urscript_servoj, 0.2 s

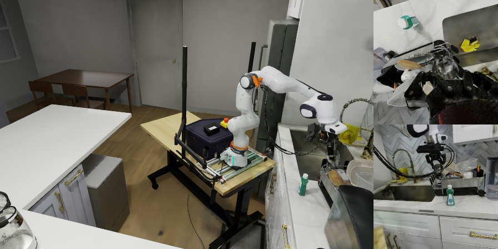R joints -9 -9 9 -119 17 126 -32, 582 52 447, 26 20 -95, -43 90 7, 68. Camera 998 -1245 1178, -72 53 -44, 60 80 0
servoj([-0.1544, -0.1503, 0.1642, -2.0829, 0.2902, 2.2062, -0.5549])
rq_move(57)

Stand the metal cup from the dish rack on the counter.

servoj([-0.1713, -0.2149, 0.1429, -2.0183, 0.2685, 2.0552, -0.5486])
rq_move(175)
